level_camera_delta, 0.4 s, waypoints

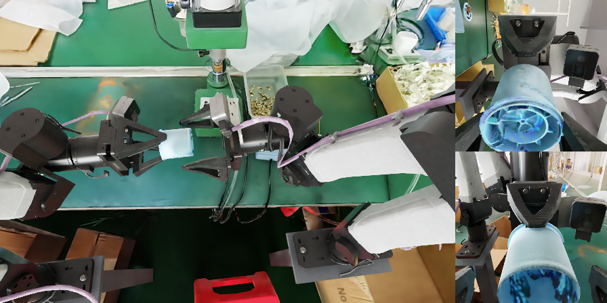R -64 386 196, -99 1 -13, -13 2 99, 84. L -110 388 193, 99 0 11, 0 -100 2, 52. Camera 580, 1 90 43, 100 -2 0

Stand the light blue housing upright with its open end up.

R499502503500503500492 L500499500500500500496
